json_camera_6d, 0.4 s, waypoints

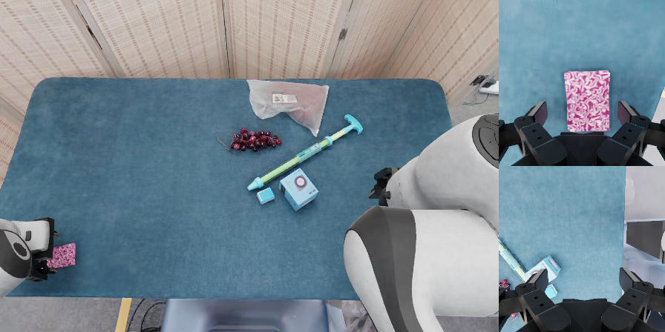R 236 100 557, 4 36 93, -3 93 -36, 85. L -522 232 810, 1 39 92, 20 90 -39, 85. Camera 864, -1 -39 -92
{"right": {"position": [0.236, 0.100, 0.557], "rotation": [0.999, 0.015, -0.049, -0.032, 0.932, -0.360], "gripper": 0.085}, "left": {"position": [-0.522, 0.232, 0.810], "rotation": [0.979, -0.192, 0.068, 0.203, 0.900, -0.386], "gripper": 0.085}}

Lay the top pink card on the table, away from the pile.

{"right": {"position": [0.236, 0.100, 0.557], "rotation": [0.999, 0.015, -0.049, -0.032, 0.932, -0.360], "gripper": 0.085}, "left": {"position": [-0.523, 0.248, 0.836], "rotation": [0.970, -0.224, 0.089, 0.241, 0.892, -0.382], "gripper": 0.085}}
